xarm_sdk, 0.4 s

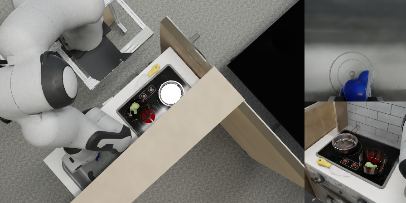R 366 -288 -19, 19 -13 -97, -2 -99 13, 16. Camera 418 -10 1217, -4 2 -100, 67 74 -1
arm.set_servo_cartesian([365.5, -287.5, -19.1, 172.5, -11.1, 0.4])
arm.set_gripper_position(180)

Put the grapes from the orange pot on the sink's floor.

arm.set_servo_cartesian([370.2, -292.5, -29.2, 171.7, -11.8, 1.0])
arm.set_gripper_position(415)
